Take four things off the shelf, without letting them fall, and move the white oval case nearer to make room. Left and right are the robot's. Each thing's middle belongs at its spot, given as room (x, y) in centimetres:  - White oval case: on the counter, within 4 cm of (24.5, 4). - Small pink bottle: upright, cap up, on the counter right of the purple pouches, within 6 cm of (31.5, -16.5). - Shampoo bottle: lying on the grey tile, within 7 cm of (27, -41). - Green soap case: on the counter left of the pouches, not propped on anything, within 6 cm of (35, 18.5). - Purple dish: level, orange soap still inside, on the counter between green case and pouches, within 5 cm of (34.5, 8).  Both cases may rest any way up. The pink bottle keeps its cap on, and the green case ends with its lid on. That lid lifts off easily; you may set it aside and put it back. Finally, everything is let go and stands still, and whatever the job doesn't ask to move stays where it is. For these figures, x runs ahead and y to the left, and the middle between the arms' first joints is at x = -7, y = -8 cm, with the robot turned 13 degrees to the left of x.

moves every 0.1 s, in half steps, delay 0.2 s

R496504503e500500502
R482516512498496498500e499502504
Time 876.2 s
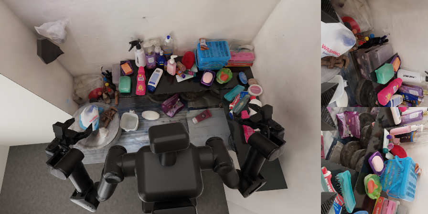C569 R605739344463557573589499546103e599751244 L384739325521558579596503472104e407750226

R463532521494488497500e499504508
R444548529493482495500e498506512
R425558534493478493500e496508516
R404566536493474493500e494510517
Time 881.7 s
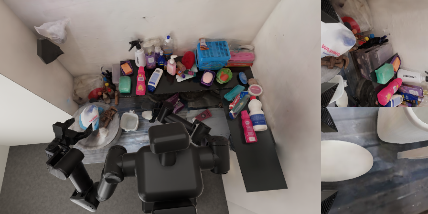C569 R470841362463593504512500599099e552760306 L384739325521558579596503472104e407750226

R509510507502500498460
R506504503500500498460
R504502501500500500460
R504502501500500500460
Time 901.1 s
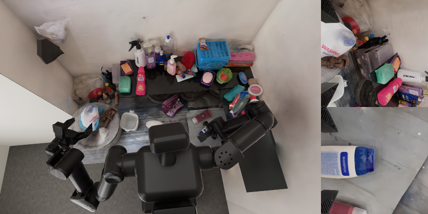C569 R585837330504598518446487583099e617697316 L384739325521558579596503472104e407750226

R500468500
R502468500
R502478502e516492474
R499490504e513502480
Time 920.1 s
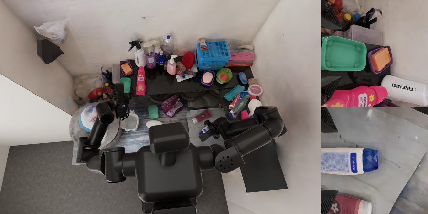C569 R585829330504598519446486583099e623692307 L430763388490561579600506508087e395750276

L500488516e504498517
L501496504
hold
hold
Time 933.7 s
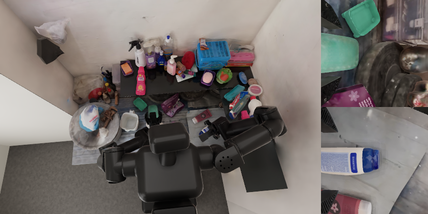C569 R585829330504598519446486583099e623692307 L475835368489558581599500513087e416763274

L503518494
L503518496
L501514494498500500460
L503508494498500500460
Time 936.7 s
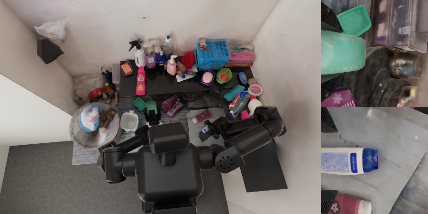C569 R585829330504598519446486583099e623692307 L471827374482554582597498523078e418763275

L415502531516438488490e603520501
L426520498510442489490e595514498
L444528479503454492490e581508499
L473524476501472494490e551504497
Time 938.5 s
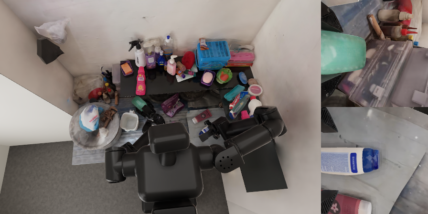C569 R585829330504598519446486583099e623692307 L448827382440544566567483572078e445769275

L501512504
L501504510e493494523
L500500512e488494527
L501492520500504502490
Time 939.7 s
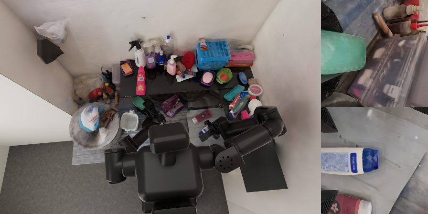C569 R585829330504598519446486583099e623692307 L448834385439554558568497574078e443766285

L501512504
L500510502
L502510502
L502504502
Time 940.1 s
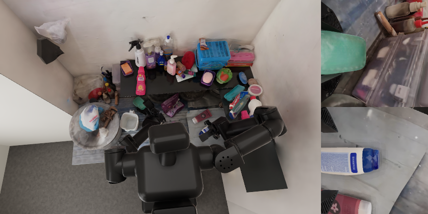C569 R585829330504598519446486583099e623692307 L448837385439556557568500573078e444766286

hold
L500504498500500500514
L500504498500500500513
L500502498498500502511e495496509
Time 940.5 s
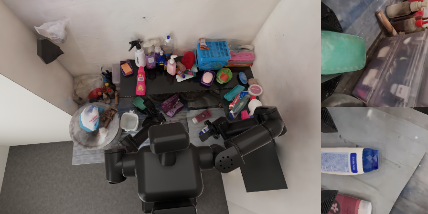C569 R585829330504598519446486583099e623692307 L448837386439555557568499573078e445765287

L502500500500500500505e495496509
L501496506
L499498504
hold
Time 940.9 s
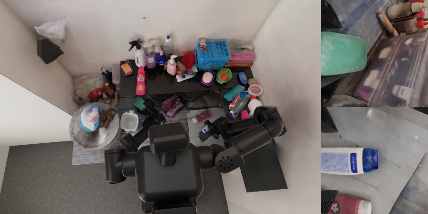C569 R585829330504598519446486583099e623692307 L448838385439556556568500574089e444765287

hold
L506488499
L513478494
L515474490
L514478488
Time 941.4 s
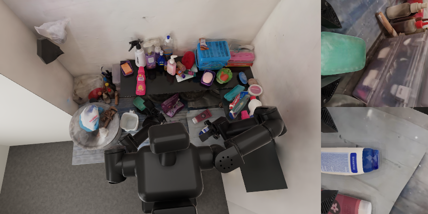C569 R585829330504598519446486583099e623692307 L449836385439555556568500574089e444765287

L512478487
L512476487
L509486491
L504496497
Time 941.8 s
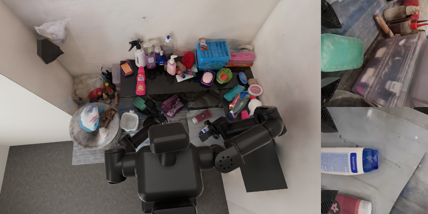C569 R585829330504598519446486583099e623692307 L451831383439555557568499574089e441766286

hold
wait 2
L506496503500502498500e496498503
L520484517501506494500e486494514
L540464532502510486500e476486529
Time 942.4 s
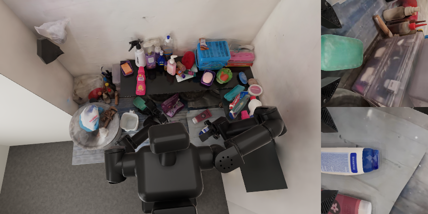C569 R585829330504598519446486583099e623692307 L452830382439556557568499573089e440765286

L559444542503516480500e464480542
L573436540499522478500e453472548
L579438525495526477500e449464554
L580442503490530481500e444458555
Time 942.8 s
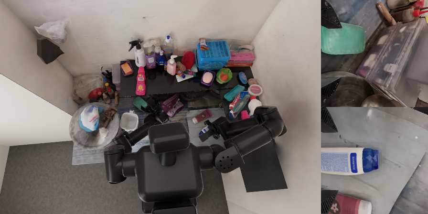C569 R585829330504598519446486583099e623692307 L462824386451563560573492567089e434763291

L573452479486530484500e443452553
L560464459481530487500e445450547
L543474447481528493500e448452540
L526482441480524497500e455456532
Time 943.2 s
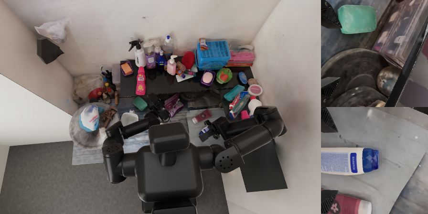C569 R585829330504598519446486583099e623692307 L479817383474576560584487553089e424755300

L514488451484518498500e467466522
L504490472490510501500e478478513
L499494492e491490507
hold
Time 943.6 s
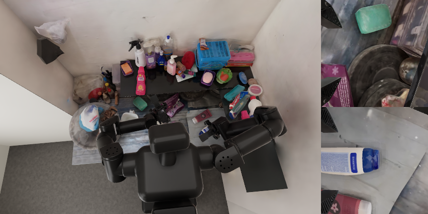C569 R585829330504598519446486583099e623692307 L484814371485584551590491542089e416748306

hold
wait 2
L500498502e498496502
L503494506498504502500e498488512
L508486513494508503500e501476526
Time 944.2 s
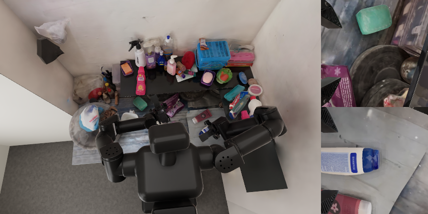C569 R585829330504598519446486583099e623692307 L484814370485585551591492541089e416747307

L511474522492512503500e503462539
L514462528489514505500e506450549
L514450530487516508500e509436558
L514438532487516508500e512424560
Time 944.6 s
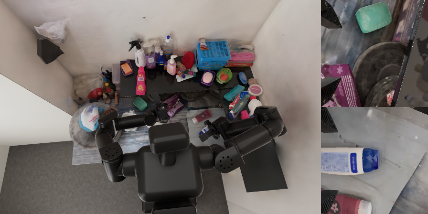C569 R585829330504598519446486583099e623692307 L485812371486588545594497535089e416741312

L512428530487518508500e510414560
L509420525485518510500e511406556
L507412521487518510500e514400550
L504406517487518508500e513396542
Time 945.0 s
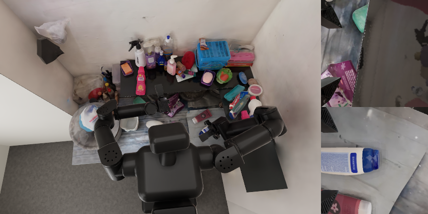C569 R585829330504598519446486583099e623692307 L488802373486593534597507523089e418727323

L503404510487516508500e512396534
L501404508489514507500e513398526
L502410500489512507500e514406518
L500418498491510505500e513418510
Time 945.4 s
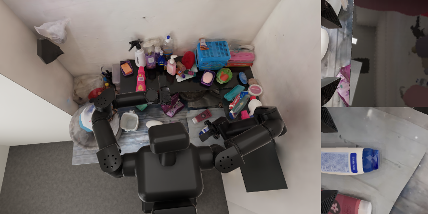C569 R585829330504598519446486583099e623692307 L489786373484596522599514509089e420708330

L502432498495508505500e511432506
L502448498497506504500e508448503
L502468498e506468501
L500486502e502486500
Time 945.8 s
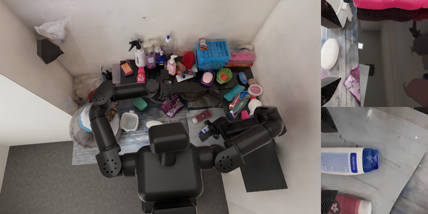C569 R585829330504598519446486583099e623692307 L489772371482597516598518502089e422693332

hold
hold
hold
hold
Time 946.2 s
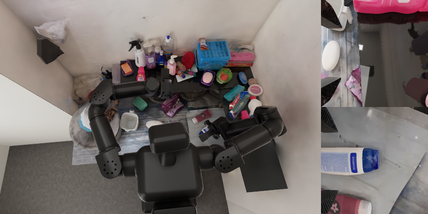C569 R585829330504598519446486583099e623692307 L489769371482597516598519501089e422690332

hold
L499498506e502500500
L496494518498500500500e502502500
L489490537496498497500e502504500
L483484552497498496500e502506500
L475482563497498494500e502508500
L467480568495498493500e504510503
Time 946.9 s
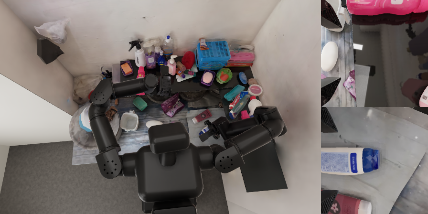C569 R585829330504598519446486583099e623692307 L488767375482597515598518500089e423690333

L457480569493496491500e504512503
L447482566493496491500e504514503
L440484561493496489500e504514501
L435488550493496489500e504512501
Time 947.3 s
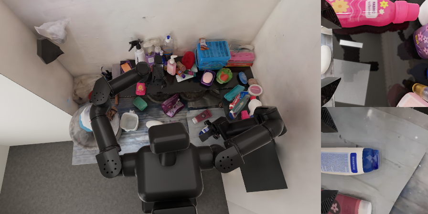C569 R585829330504598519446486583099e623692307 L480763389487599511599513499089e423692333

L434492540493496489500e504512501
L436496530493496489500e506512501
L441498520493496489500e506510501
L452500512493498489500e506508501
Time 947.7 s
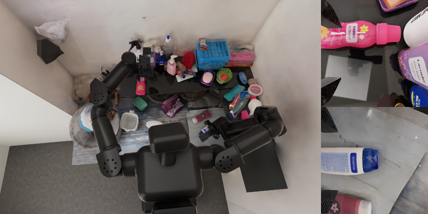C569 R585829330504598519446486583099e623692307 L467761398494600507600506500089e424694333

L465502507495498491500e504508501
L479504503e502506500
L492502499e498504500
hold
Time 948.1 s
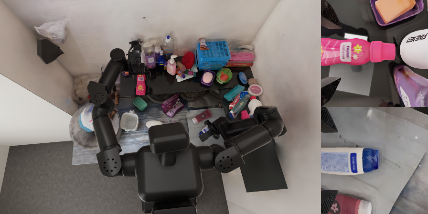C569 R585829330504598519446486583099e623692307 L458760400500600503600500500089e425695333

hold
hold
hold
L500514500500500500494
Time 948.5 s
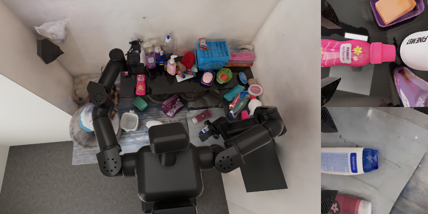C569 R585829330504598519446486583099e623692307 L457760400500600503600500501089e424696333

L500526502500498500494
L500532500500498500495
L502530500e502494500
L502530500e504490501
L490526503
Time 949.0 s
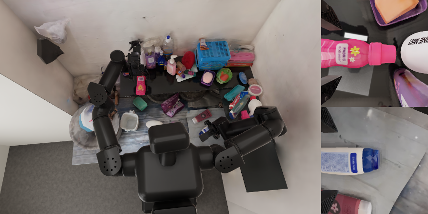C569 R585829330504598519446486583099e623692307 L458765400501600503600499502084e424697333

L496522501
L498520500
L500512498498498500460
L500506500498498500460
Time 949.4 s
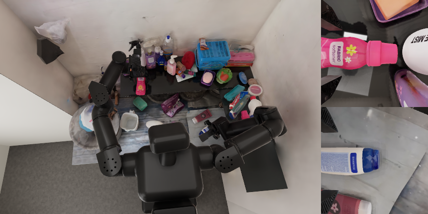C569 R585829330504598519446486583099e623692307 L457770401500600503600500502084e424697333

L500502500500500500460
L498502500500500502460
L498502500500500502460
L498502500500500500460
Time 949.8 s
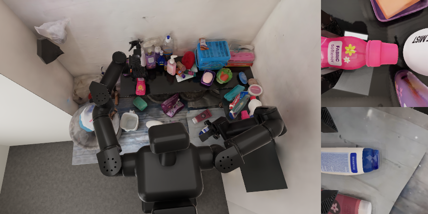C569 R585829330504598519446486583099e623692307 L458771401500600503600499503058e425697333

L498502500500500500460
L499492492
L500482486
L498476484
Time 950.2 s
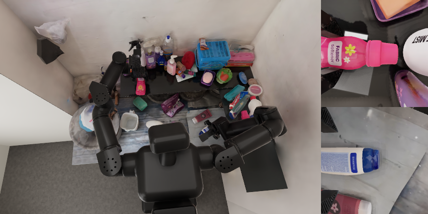C569 R585829330504598519446486583099e623692307 L458771400500600503600500503058e424697333

L496472487e473468490
L496470487e477462491
L491466491
L493468489
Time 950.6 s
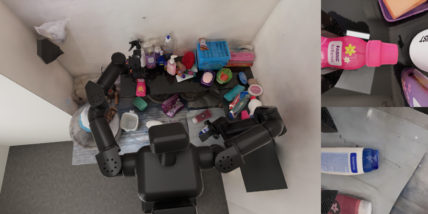C569 R585829330504598519446486583099e623692307 L458767396501600502600499503058e419695331

L498472488
L497482494
L498492500e498484498
Le502486500
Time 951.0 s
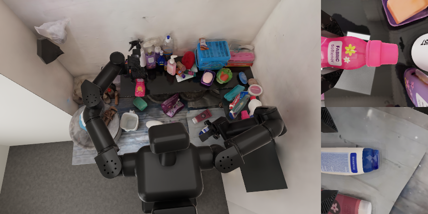C569 R585829330504598519446486583099e623692307 L458762394500600502600500503058e415691330

L497496504
L502494502
L502496502
hold
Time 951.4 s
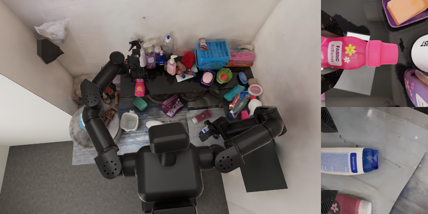C569 R585829330504598519446486583099e623692307 L457762394500600502600500503058e415689330

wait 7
L504500499502502500490e500498500
L516502498503504504490e504496501
L531504496507508507490e508490503
L549508492511512510490e514484504
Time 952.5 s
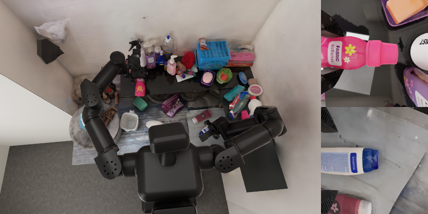C569 R585829330504598519446486583099e623692307 L458761394500600503600500502058e415688330

L564508488515516512490e516480504
L577510484519522513490e520478505
L586510477521526511490e522474505
L591510468523528509490e522470503
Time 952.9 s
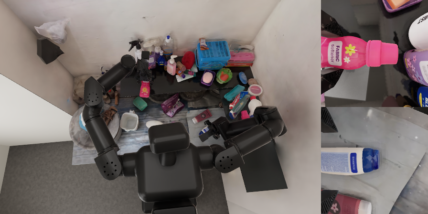C569 R585829330504598519446486583099e623692307 L466763393494599511600506496058e417686330

L594510460526530505490e522468501
L598512448526534503490e522468501
L595512440524536501490e524468501
L592510427523538497490e522470499
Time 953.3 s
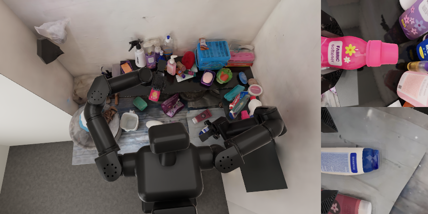C569 R585829330504598519446486583099e623692307 L487766387493595531596514477058e422680331

L583508422519536494490e518472498
L572508417515534494490e518474498
L561506419511530493490e516476498
L548506426507524493490e514480498
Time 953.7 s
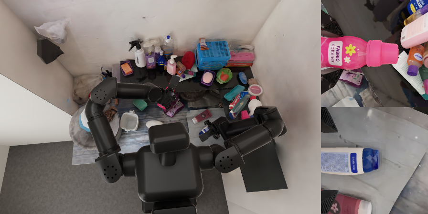C569 R585829330504598519446486583099e623692307 L505768373506589545589516457058e426674331

L534504444505518493490e510484497
L517502464503512496490e504490499
L506500487e500496498
hold
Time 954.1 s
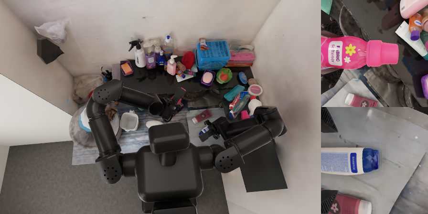C569 R585829330504598519446486583099e623692307 L514769360518586547582514444058e428671330

hold
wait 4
L502502502e500504502
L507510509503500496490e499516506
L514524516505500493490e501532510
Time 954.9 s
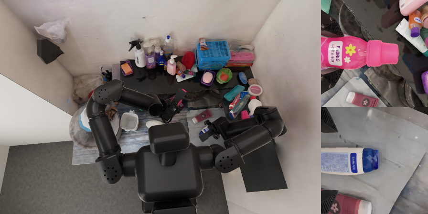C569 R585829330504598519446486583099e623692307 L515769360518586548581514443058e429671330

L519540521507500491490e502550514
L526552520508500489490e502566516
L530560514508500485490e502580516
L533568506508502483490e502590512
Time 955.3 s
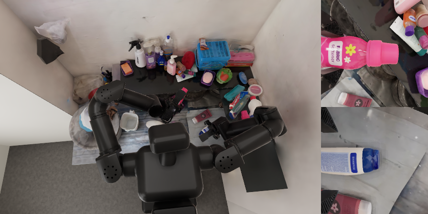C569 R585829330504598519446486583099e623692307 L519773364524582553581513443058e429678332

L537574497509502481490e503598508
L543574483509504479490e506602503
L545572468507506479490e507604495
L544568455505506478490e506604489
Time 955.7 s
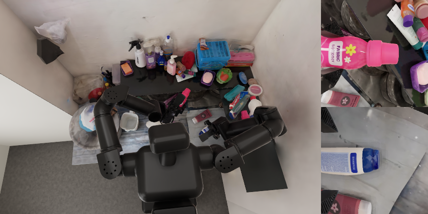C569 R585829330504598519446486583099e623692307 L527783367536572560582508443057e429694334

L544560445505506478490e506600483
L543554435503508478490e507594477
L540546429501508478490e507584475
L533536432501506480490e507574475
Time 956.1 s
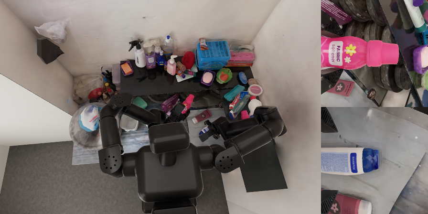C569 R585829330504598519446486583099e623692307 L536793360550560563579499439057e431713332

L528526437500506484490e507560475
L521518450499504490490e505544480
L512512469499502494490e504528486
L506506487e501512494
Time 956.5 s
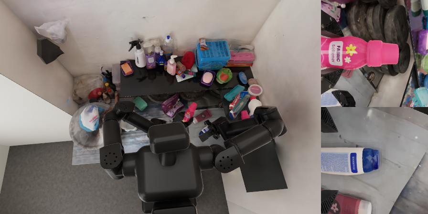C569 R585829330504598519446486583099e623692307 L543799348560552561575490435057e432726328

L501504496
hold
hold
hold
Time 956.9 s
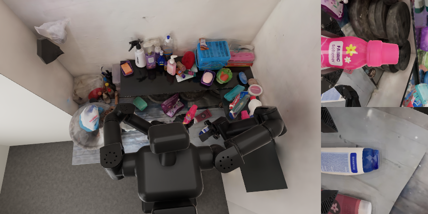C569 R585829330504598519446486583099e623692307 L544800346561551561575488435057e432729326

L502502502e500504498
L504506515503498496490e503512494
L506510533507494491490e506522489
L506516547510492487490e508532483
L503524551510492487490e511540477
L497530554514490486490e512548471
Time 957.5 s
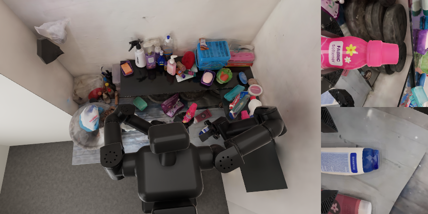C569 R585829330504598519446486583099e623692307 L545801351562545564575487436057e433732325

L493530554516492484490e515552464
L488536545518494486490e515556460
L483536538520494488490e518556454
L481536522520498488490e519554450
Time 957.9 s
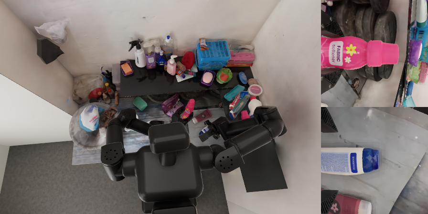C569 R585829330504598519446486583099e623692307 L544805362563530571577486438057e435741319

L479534507519502490490e517552450
L477536493521504495490e517548448
L476534481519506496490e517542450
L480534471516508500490e514536451
